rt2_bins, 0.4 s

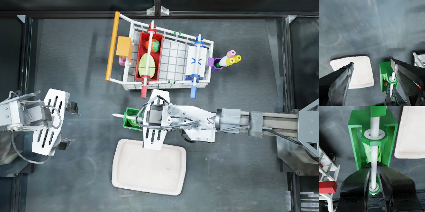R 62 33 100, 4 25 -97, -98 18 0, 5. L 41 221 151, -3 -18 -98, 98 -22 1, 61. Camera 0 1 862, 14 -1 -99, 0 -100 1

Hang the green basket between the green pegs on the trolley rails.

0 128 128 128 128 128 128 255 128 128 128 128 128 128 0
